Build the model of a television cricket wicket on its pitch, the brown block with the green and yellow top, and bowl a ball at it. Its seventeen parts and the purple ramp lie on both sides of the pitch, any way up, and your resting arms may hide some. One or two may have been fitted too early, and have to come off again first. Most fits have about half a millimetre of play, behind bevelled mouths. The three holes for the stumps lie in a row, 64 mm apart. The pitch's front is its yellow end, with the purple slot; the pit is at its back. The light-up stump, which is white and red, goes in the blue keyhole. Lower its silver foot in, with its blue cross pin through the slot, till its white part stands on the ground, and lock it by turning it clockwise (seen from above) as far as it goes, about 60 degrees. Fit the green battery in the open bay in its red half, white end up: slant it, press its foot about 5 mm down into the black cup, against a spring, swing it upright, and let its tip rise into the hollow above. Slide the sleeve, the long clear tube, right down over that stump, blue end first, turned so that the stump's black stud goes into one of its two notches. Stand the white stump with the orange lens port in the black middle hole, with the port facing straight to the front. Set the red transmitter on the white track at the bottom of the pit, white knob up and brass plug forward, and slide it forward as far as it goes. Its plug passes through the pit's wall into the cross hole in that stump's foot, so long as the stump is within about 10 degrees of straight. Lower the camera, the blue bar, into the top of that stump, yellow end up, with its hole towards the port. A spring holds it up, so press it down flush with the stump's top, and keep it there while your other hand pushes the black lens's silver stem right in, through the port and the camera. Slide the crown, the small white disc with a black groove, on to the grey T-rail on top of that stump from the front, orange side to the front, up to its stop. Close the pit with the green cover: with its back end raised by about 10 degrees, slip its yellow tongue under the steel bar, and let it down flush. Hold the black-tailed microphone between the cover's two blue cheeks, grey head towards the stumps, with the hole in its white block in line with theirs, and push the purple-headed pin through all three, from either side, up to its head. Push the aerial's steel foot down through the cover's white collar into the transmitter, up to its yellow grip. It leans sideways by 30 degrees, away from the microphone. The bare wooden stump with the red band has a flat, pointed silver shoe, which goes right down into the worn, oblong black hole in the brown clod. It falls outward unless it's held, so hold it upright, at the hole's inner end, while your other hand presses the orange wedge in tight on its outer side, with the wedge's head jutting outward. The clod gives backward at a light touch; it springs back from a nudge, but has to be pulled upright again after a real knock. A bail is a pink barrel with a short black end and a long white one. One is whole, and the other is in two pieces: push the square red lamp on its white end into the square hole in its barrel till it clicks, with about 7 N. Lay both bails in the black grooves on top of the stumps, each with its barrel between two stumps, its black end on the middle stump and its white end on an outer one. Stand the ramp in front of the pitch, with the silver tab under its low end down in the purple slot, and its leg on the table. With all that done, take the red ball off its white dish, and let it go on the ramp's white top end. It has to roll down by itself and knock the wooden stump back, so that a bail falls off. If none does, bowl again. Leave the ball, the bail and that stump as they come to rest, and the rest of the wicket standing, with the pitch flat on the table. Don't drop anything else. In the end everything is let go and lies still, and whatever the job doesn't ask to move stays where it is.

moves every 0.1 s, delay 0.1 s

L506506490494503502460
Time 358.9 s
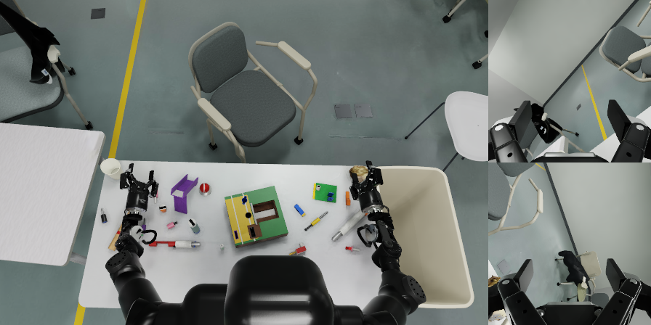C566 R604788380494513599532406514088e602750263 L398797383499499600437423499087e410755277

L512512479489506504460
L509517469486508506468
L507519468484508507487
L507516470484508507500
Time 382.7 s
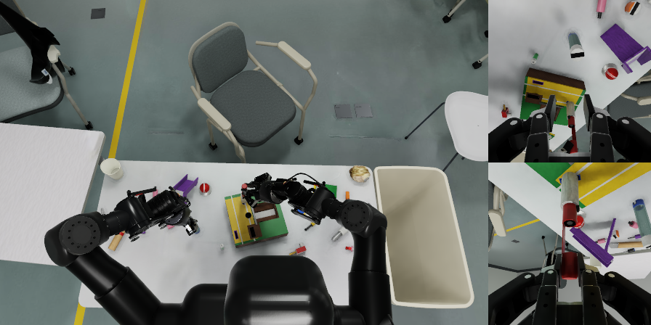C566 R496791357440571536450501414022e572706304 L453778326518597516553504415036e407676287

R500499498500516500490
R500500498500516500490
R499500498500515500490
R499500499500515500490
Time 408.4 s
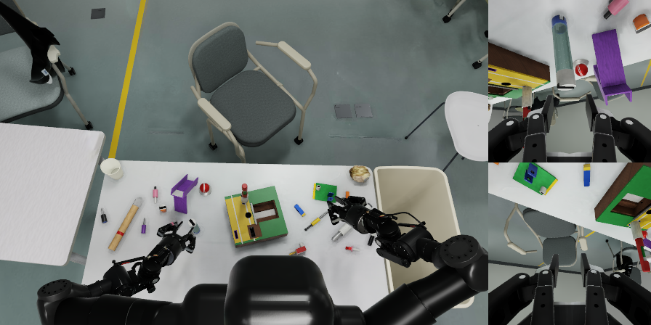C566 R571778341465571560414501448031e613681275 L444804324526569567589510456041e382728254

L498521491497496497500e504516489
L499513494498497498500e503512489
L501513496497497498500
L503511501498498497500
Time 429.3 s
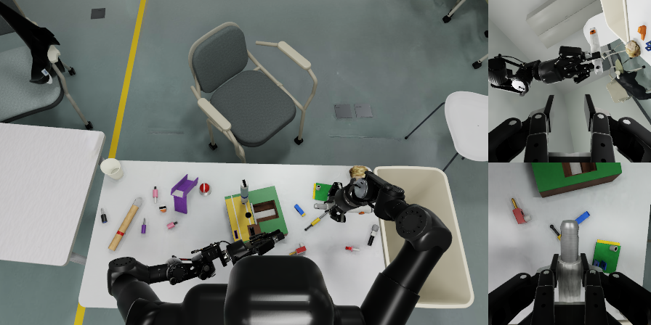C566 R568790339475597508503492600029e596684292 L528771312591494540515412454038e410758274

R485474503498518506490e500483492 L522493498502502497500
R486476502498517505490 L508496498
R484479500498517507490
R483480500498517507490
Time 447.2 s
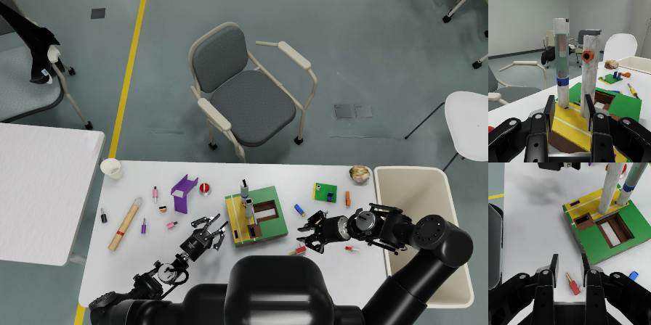C566 R542784312437577504514506599030e602680287 L474801331567510574426500567038e400757249

R501508497503492499500 L474493493496499504500
R501510496504490498500e499508505 L470490493495499505500
R501512496504490498500 L464487493495499506500
R500508498502493499500 L475493494496499505500
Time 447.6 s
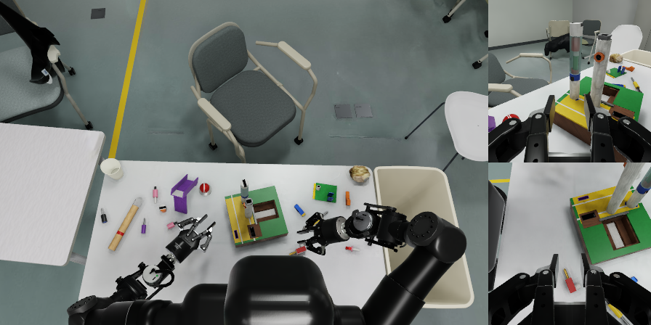C566 R542787310439579500501501600030e600682289 L463796329565518574425500566038e391746246

R500509498503490498500 L476493492495500505500
R500513497506485497500 L470490492494500505500
R500509497504490498500 L478494494496500504500
R500509497503490498500 L492500496
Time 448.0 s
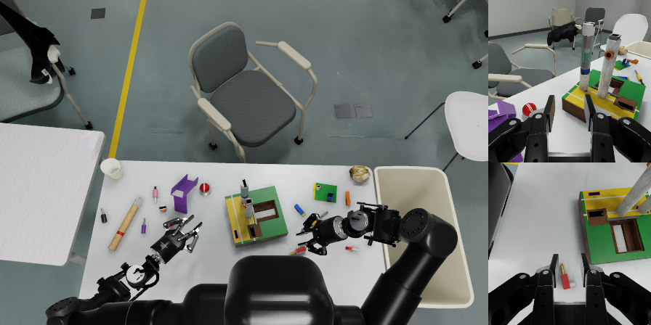C566 R542791310441581495487496599030e598684292 L454792328563525573424499565038e385737245

R501512498505485497500 L499501497
R501514498506483497500 L500502498
R500513498506482497500 L500502498
R501513499505482496500 L500501498
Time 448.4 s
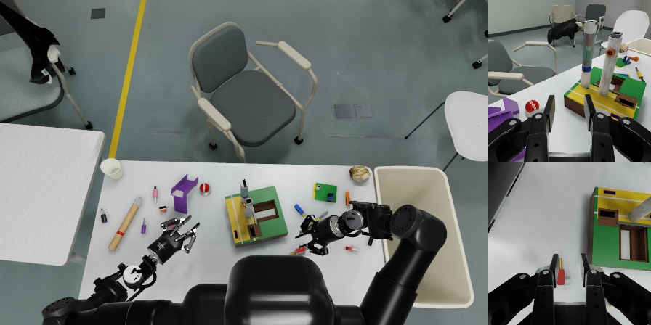C566 R543795309447584489465490593030e594686295 L453792327563526573424499565038e384734245

R501513500505482496500 L500501498
R501513499505482496500 L500502498
R500512500505482497500 L500501498
R500512501504482497500 L501501498
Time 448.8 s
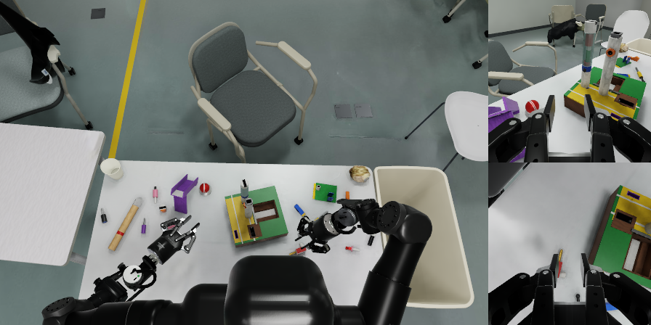C566 R545801308457588482438486577030e587689298 L453792327563526573424499565038e384734245

R501512501504483496500 L500501498
R501512500504482496500e491509505 L500502498
R500512501504482497500e492510505 L500502498
R501513501504482497500 L500501499
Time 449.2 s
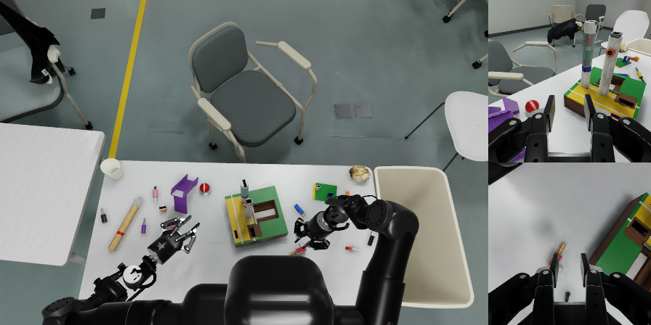C566 R546806309467592478421486560030e583692301 L453792327563526573424499565038e384734245

R501513501504482497500 L501501499
R501514501503482497500 L501501498
R502514502503482497500 L500501498
R501514502503482497500
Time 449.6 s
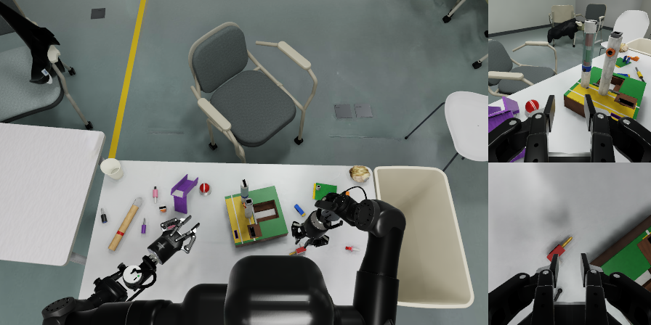C566 R547811310478594476408488536030e578696303 L453792327563526573424499565038e384734245

R501515501503482497500 L500501499
R502515501503481497500 L500502499
R503515501503481497500 L500501498
R502515501503482497500 L501501498
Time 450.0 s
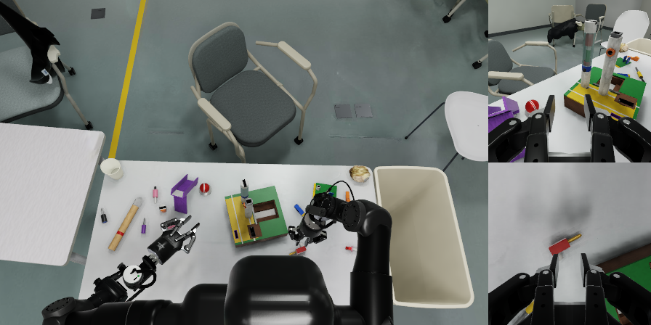C566 R549817312491597476400492505030e572701304 L453792327563526573424499565038e384734245

R502515500502482497500e496516501 L501501498
R501515500501484497500e499518500
R500514499501488498500
R501511499501490499500
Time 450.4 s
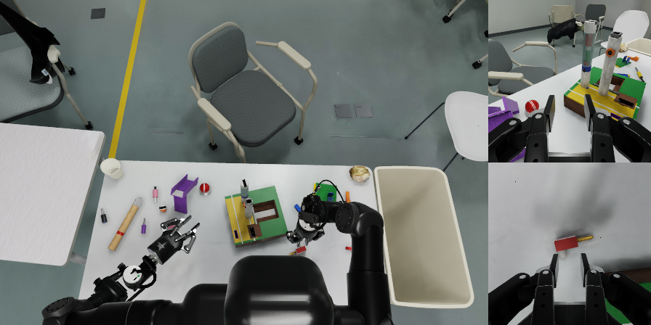C566 R550823312500598478401496484030e569706304 L453792327563526573424499565038e384734245

R500508499500493500500
R501506499500494499500
R500507499501493499500e504509499
R500507499501492499500e505511499
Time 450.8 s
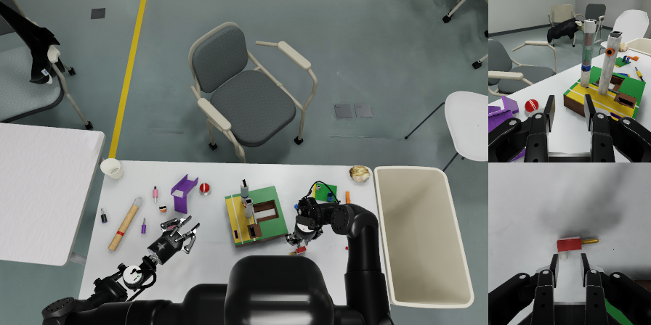C566 R550826312505598480404498471030e568709304 L453792327563526573424499565038e384734245

R501507499500494499500
R501507500500493499500
R499504499500496500500
R499502498
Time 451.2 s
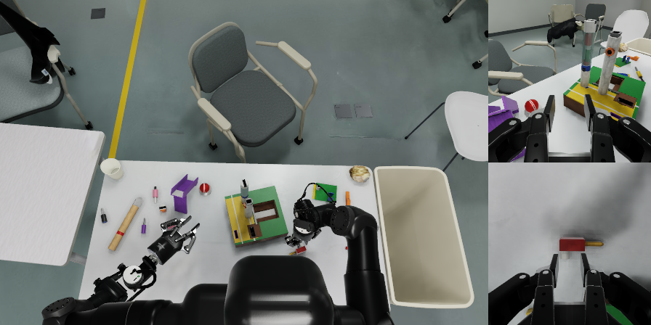C566 R551828313507598481407500463030e568712304 L453792327563526573424499565038e384734245

hold
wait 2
R501507507
R502512514
R502510510
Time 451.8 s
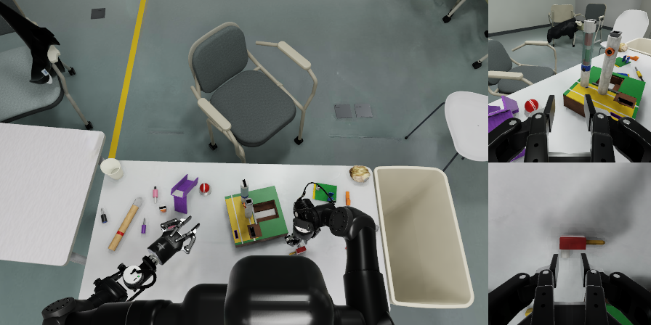C566 R551830315507598481407499463030e567714304 L453792327563526573424499565038e384734245

R501511502
R501512498
R501512496e505515496
R500510497e506513496
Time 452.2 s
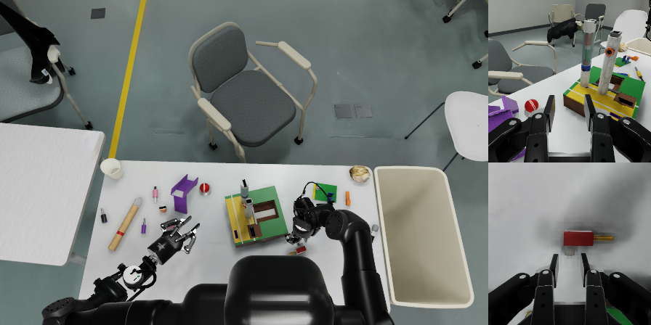C566 R551835316507598481407500462030e566720302 L453792327563526573424499565038e384734245

R501507497
R501506499
R500506499
R500507497
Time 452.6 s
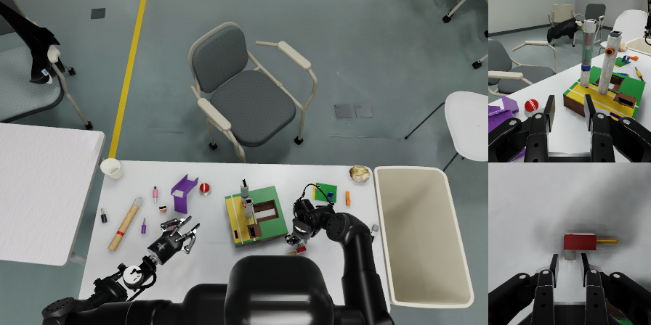C566 R552837316507598481407500463030e567723301 L453792327563526573424499565038e384734245

R500507497
R500504498500499500471
R500501499500499500471
R500500500500500500483
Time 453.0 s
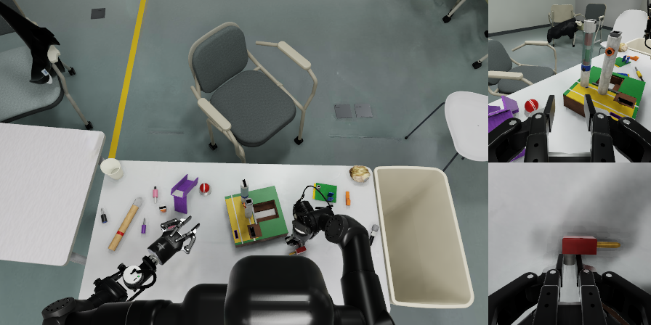C566 R552839315507598481407500463016e567725301 L453792327563526573424499565038e384734245

R500500500500500500488
R500500500500500500488
R500500500500500500488
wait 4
R500488500
R500476500
R499474502500507501490
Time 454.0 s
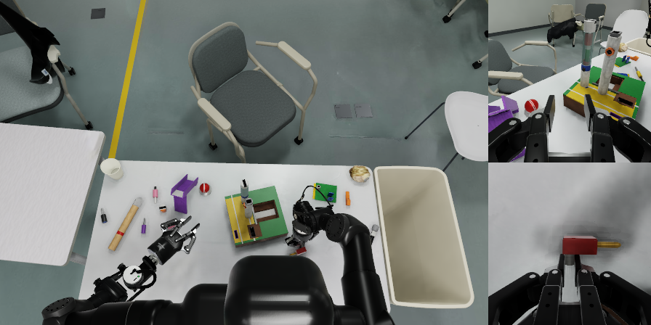C566 R552837314508598480407500462014e568723301 L453792327563526573424499565038e384734245

R498477500500513502490
R497483495500516502490
R495486492500518501490
R493488490500518501490
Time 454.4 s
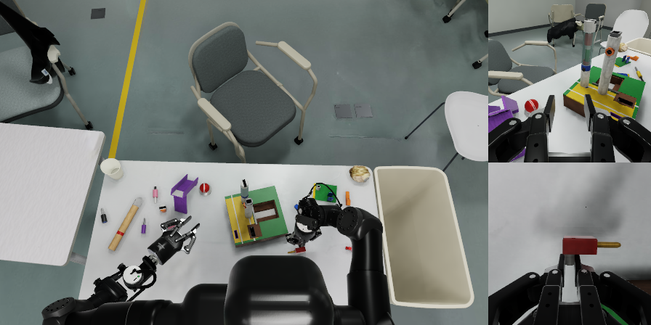C566 R550828312502598479402497481014e573714303 L453792327563526573424499565038e384734245

R493489490500518501490e514489499
R493491490500518501490
R493492490499518501490
R493493491499518501490
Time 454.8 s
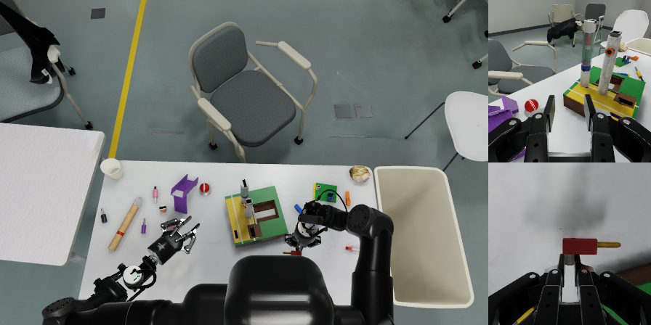C566 R547825308495598479400496508014e578710303 L453792327563526573424499565038e384734245

R493495493500518501490e501490501
R493497493499518501490e497490501
R493498495499517500490
R490500494500518500490
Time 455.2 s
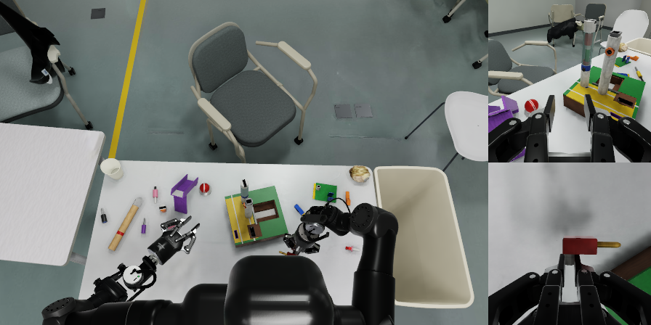C566 R544823305488597480406495535014e579708303 L453792327563526573424499565038e384734245

R489501493500518500490
R487503490499518500490
R485504490499518500490e495503501
R483505489499518500490e493504501
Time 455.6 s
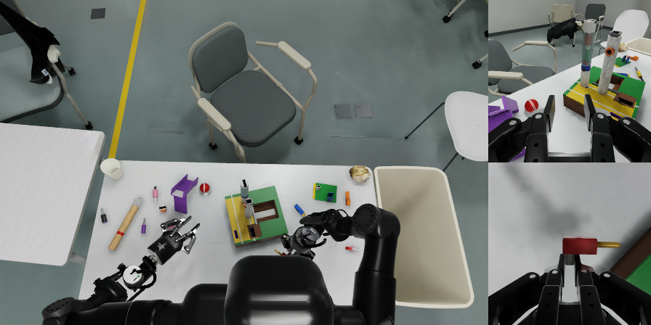C566 R538824301482597484422496562014e580710302 L453792327563526573424499565038e384734245

R484506489499517499490
R481507486499518500490
R480508484499518500490
R480509483499517499490
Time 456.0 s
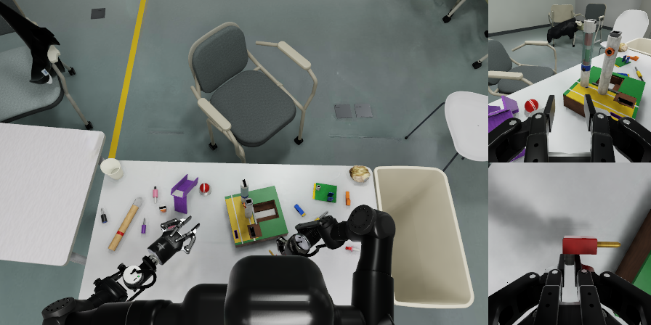C566 R532826298480597488439497579014e579713302 L453792327563526573424499565038e384734245

R482508485499515499490
R488505489499510500490
R491505492499509500490
R491506493500510499490
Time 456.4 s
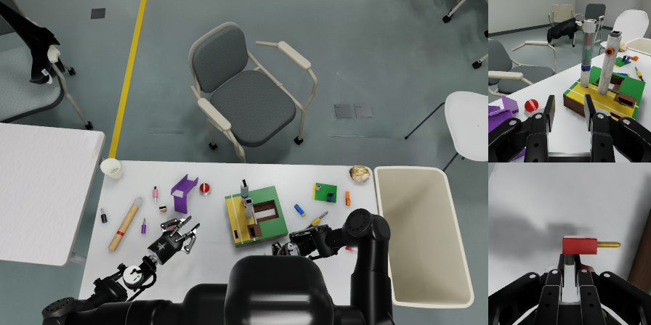C566 R526830293479597491457499590014e578720301 L453792327563526573424499565038e384734245

R491506493500509499490
R493504493499507500490
R495502496500504500490
R497504498500506500490
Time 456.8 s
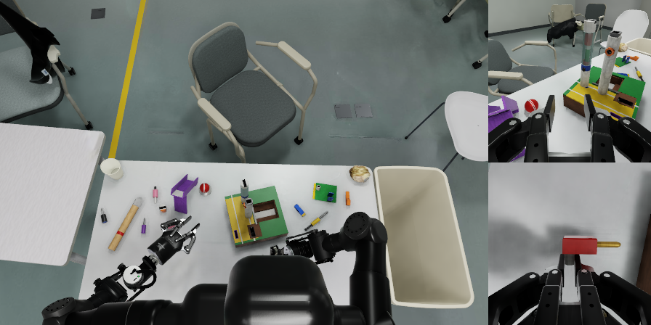C566 R523832291480598494467499594014e578724300 L453792327563526573424499565038e384734245

R496505497500509500490
R497506497500510499490e495507498
R497505497500508499490e493503500
R497502499500503499490
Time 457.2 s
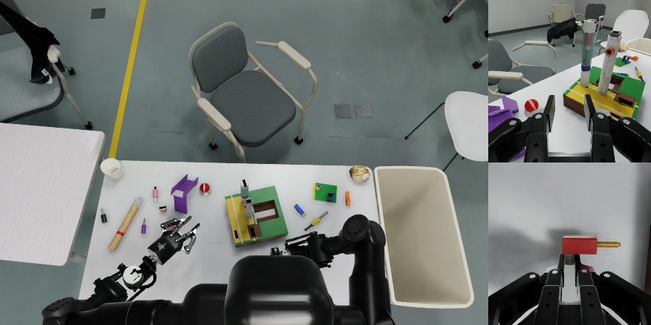C566 R522834290480598496479500598014e577726299 L453792327563526573424499565038e384734245

R499501500
hold
hold
hold
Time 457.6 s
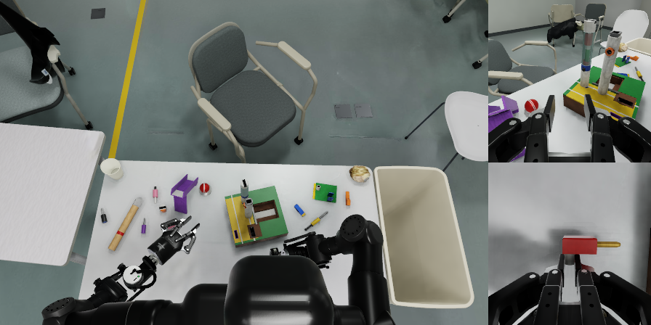C566 R522834290480598496480500598014e576727299 L453792327563526573424499565038e384734245

hold
R500504501501500498490
R500507501501500496490
R500507500501500496490
R500504500
R500504500e488496503
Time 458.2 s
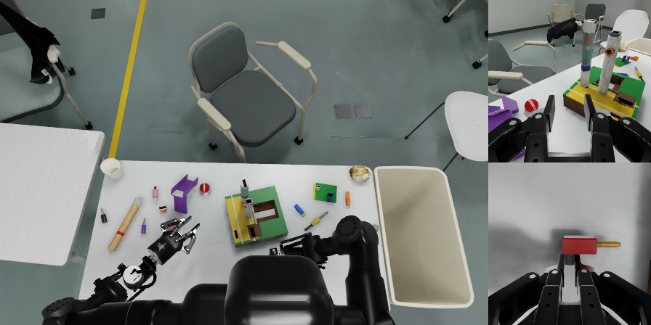C566 R522836290485599497480500598014e573728299 L453792327563526573424499565038e384734245

R500506501500500499490e487496503
R498505503
R499505501
R500503499
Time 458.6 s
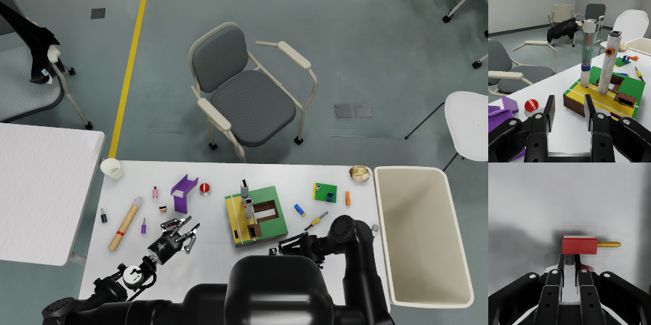C566 R522838290486599497480500598014e570728299 L453792327563526573424499565038e384734245

hold
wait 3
R500500500
R500500500500500500514
R501500500500500500513
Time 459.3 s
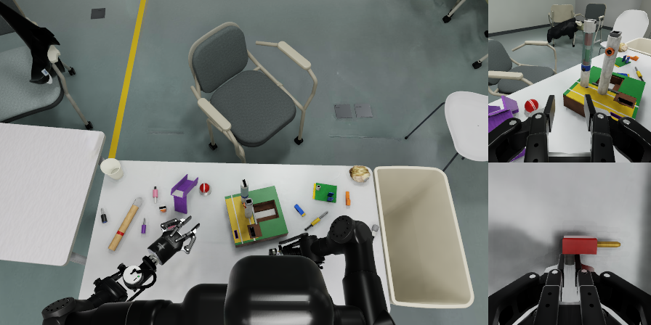C566 R522839290486599497480500598015e570728299 L453792327563526573424499565038e384734245

R501500500500500500510
hold
hold
hold
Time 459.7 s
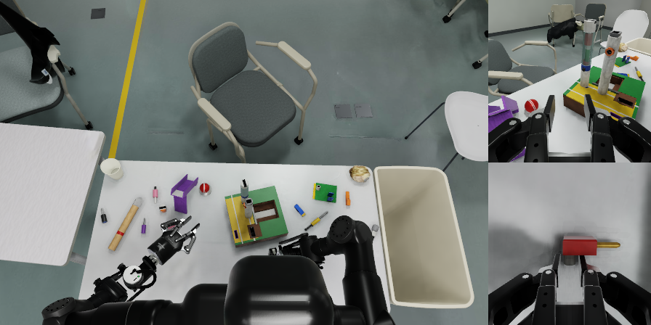C566 R522839290486599497480500598025e570727299 L453792327563526573424499565038e384734245

hold
R502488501
R503477501
R503473504501500503500
R503474503500501505500e512474506
R503480501498502511500e519478503
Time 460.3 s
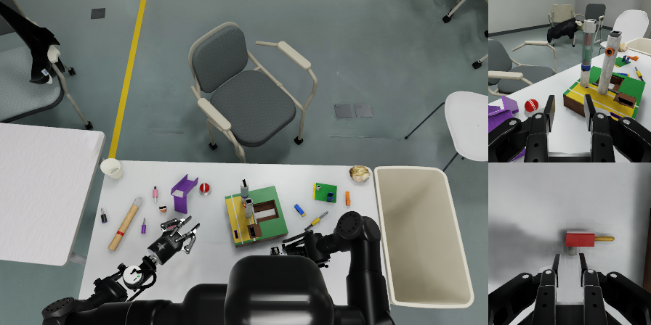C566 R523830290483598496480500598025e575722301 L453792327563526573424499565038e384734245

R502486500498501516500
R506491496497501516500
R506493493496502516500
R506496493496502517500
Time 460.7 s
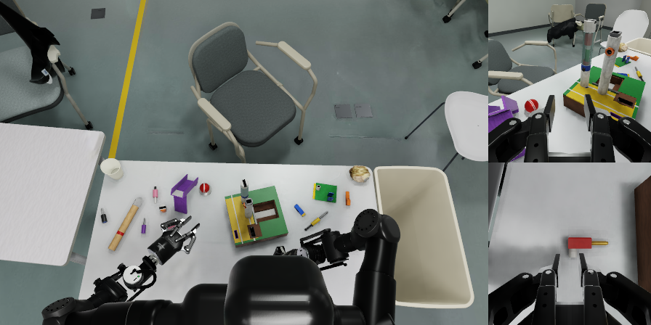C566 R523825288461592493480499598025e585717300 L453792327563526573424499565037e384734245

R507499493497501517500
R508505495497501516500
R507508496496501516500
R505512498496501515500
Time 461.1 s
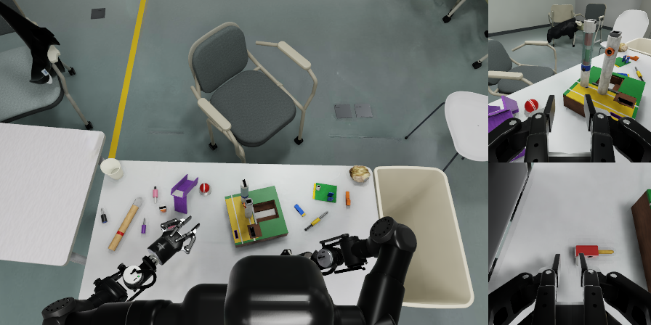C566 R524824285435576489481498598025e595722294 L453792327563526573424499565037e384734245

R504514499497501512500
R502512499498500510500
R500507499499500505500
R499506501499500504500
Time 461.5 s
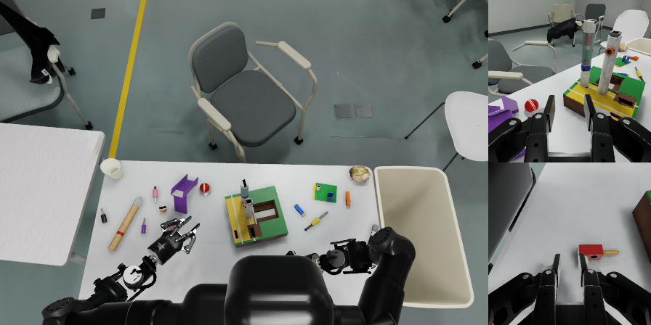C566 R525828285426566487482499598025e596729290 L453792327563526573424499565037e384734245

R496505502499499507500
R497507502499500507500
R497508501499500507500
R497507501499500506500
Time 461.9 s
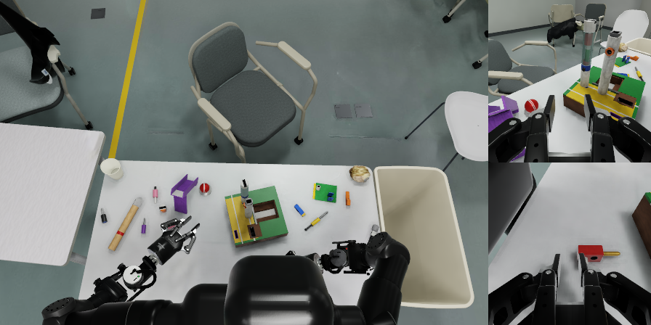C566 R524830285420558485481498598025e595735287 L453792327563526573424499565037e384734245

R498504500499500503500
R498501500e501505495
hold
R501501502
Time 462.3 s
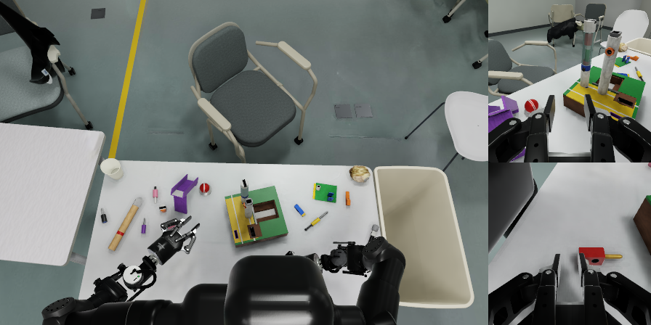C566 R523831285417554484480499598025e594739285 L453792327563526573424499565037e384734245

R501501501
hold
hold
hold
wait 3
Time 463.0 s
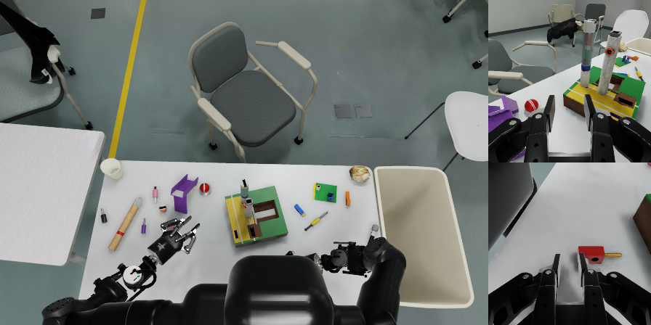C566 R523831285418555485481499598025e594739285 L453792327563526573424499565037e384734245

hold
R506503509500499500500
R512506516500498500500
R510505516
R498507507
R491508502499499501500
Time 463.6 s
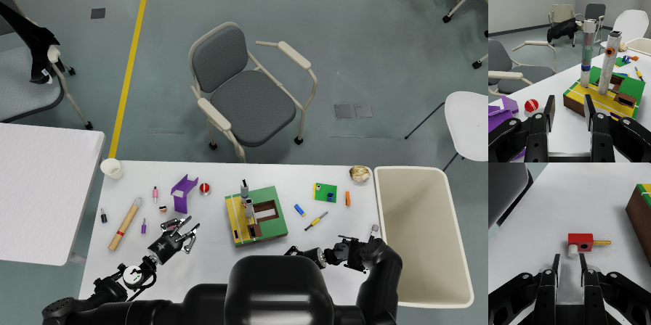C566 R527834290418555484479499598025e592741284 L453792327563526573424499565037e384734245

R489508499
R491507500
R494503499
R494502499
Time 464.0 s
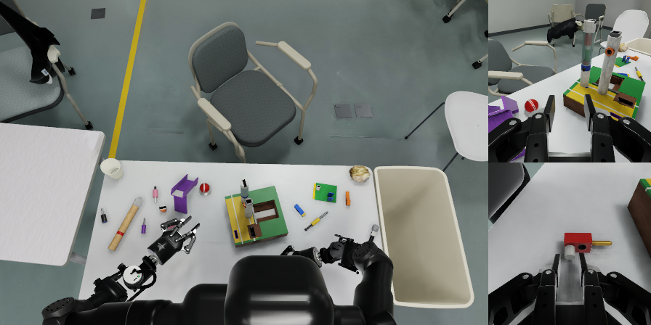C566 R524837291418555482479500598025e587745283 L453792327563526573424499565037e384734245

R494503499
R492503498
R493503498
R495502499
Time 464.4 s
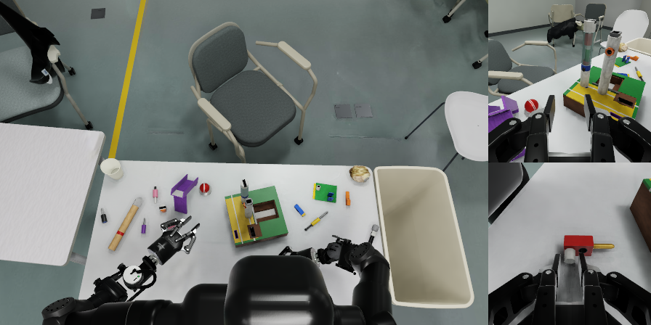C566 R522838290418554482478499598025e586746283 L453792327563526573424499565037e384734245

R497501500500499500475
R499500500500499500475
R499499500500500500487
R499499500500500500488
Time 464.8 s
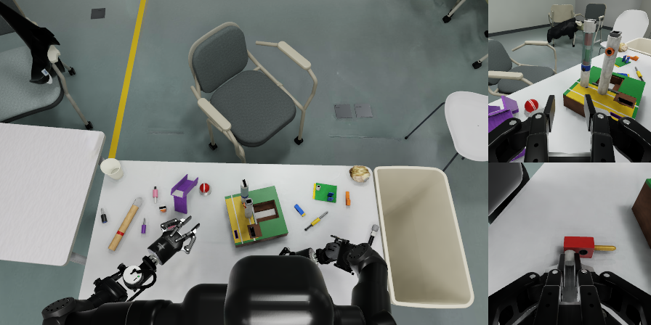C566 R521838290418554482478500598014e585747283 L453792327563526573424499565037e384734245

R500500501500500500488
hold
hold
hold
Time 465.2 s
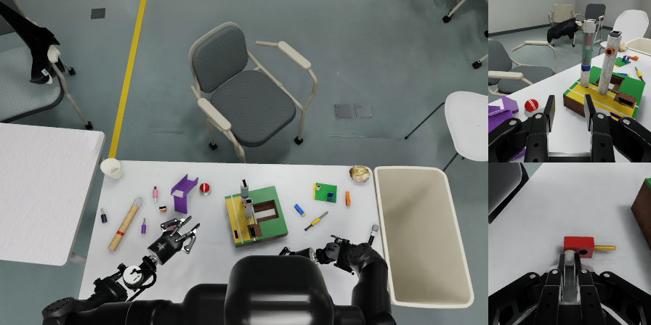C566 R521838290418555482478500598014e585746283 L453792327563526573424499565037e384734245

hold
R499487499
R499474499
R504467507505495499490
R508467513509491499490
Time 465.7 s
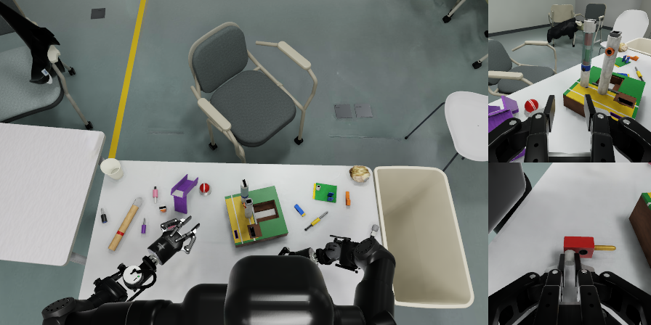C566 R521830290419555480475498597014e590738287 L453792327563526573424499565037e384734245

R510467524511489498490
R513469530513488496490
R512473535515488495490
R511476535515489494490
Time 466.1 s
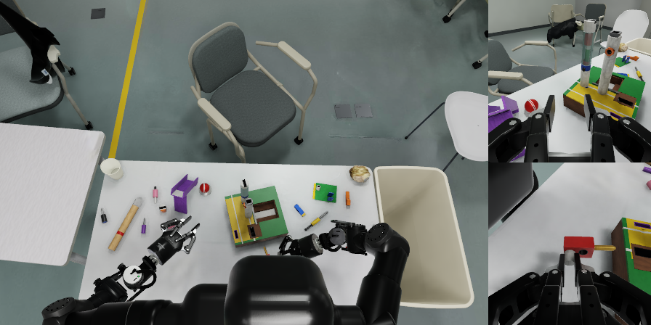C566 R524819298424561477461485591014e593726293 L453792327563526573424499565037e384734245

R508481533515489494490
R506484531515489494490e498478507
R503488529515489493490
R501490528515489493490
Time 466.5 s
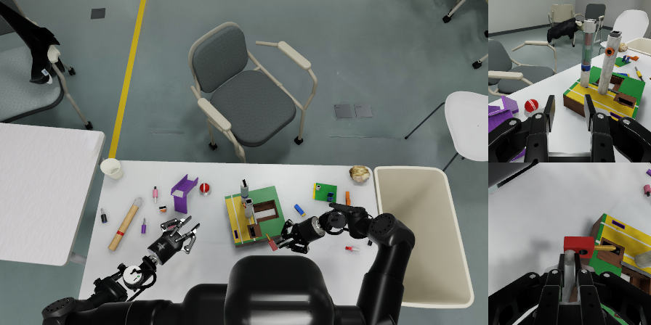C566 R528813311434572480444471578014e592716297 L453792327563526573424499565037e384734245

R498493527515489493490
R496495525515490493490
R495498523515490493490
R495499522514489493490
